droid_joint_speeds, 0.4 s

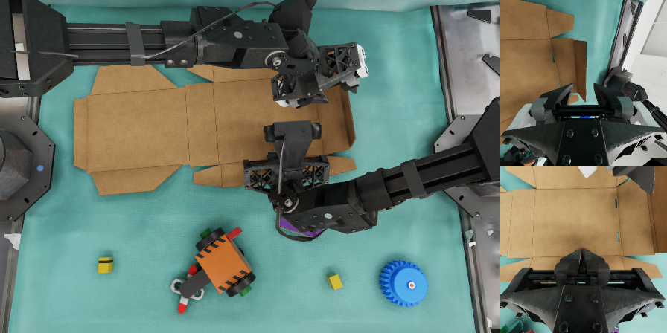R joints 14 30 18 -46 60 131, 29 -64 17, 63 5 -77, 7 -100 -1, 0. L joints 12 35 -17 -10 33 -77, 119 -160 116, 5 -63 -78, 8 -77 63, 49. Camera -140 10 680, 21 -2 -98, -1 -100 2

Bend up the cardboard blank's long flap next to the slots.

[0.00, 0.03, -0.01, 0.00, -0.01, 0.00, 1.00, -0.03, 0.31, -0.33, 0.06, -0.01, -0.09, 0.25]
